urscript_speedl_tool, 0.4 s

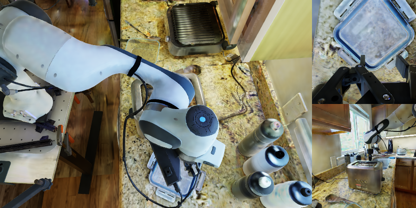R 89 754 177, -1 100 0, -37 0 93, 57. Camera 883, -1 89 46, 100 1 0

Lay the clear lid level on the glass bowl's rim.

speedl(in_tool([-0.166, 0.000, 0.131, -0.01, -0.39, 0.00]), a=5)
rq_move(93)
